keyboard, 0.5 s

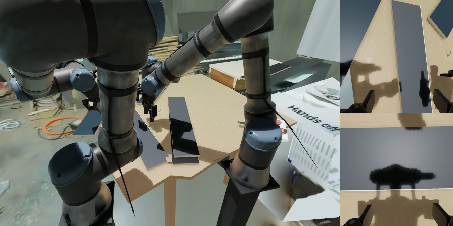R -115 534 813, -6 100 -4, -46 0 89, 88. L -306 442 767, 29 88 38, 84 -43 35, 88. Camera 584, 0 53 85, 100 0 0

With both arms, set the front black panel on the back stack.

L> d25 f23 s10 k2 l3
